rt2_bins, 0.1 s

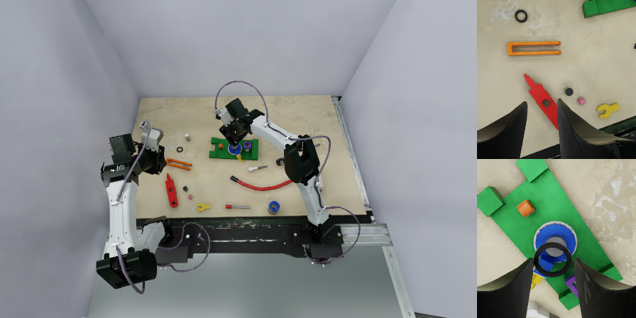R 419 30 91, 33 41 -85, 77 -64 -1, 43. L 238 303 216, 67 -25 -70, -34 -94 1, 33. Camera -163 8 966, 48 0 -88, -1 -100 -1

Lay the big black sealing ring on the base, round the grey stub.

0 128 128 127 128 128 128 148 128 128 128 128 128 128 158
